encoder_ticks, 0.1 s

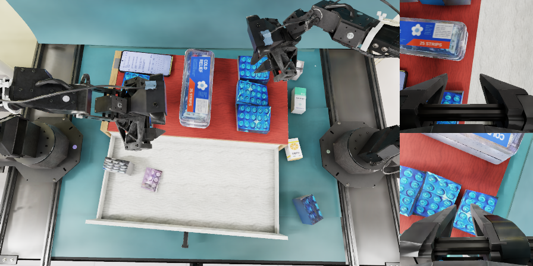R joints -42 -6 21 22 59 -68, 200 -143 196, -4 43 -90, 96 28 9, 18. L joints 1 -17 28 8 47 -6, 34 97 228, 12 -53 -84, -99 -8 -9, 50. Camera -163 5 806, 28 0 -96, 2 -100 1
1572,1980,2289,2298,2720,1277,18,2058,1852,2371,2141,2579,1984,50

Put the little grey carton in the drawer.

1520,1985,2294,2307,2770,1185,19,1951,1850,2376,2232,2616,1850,48
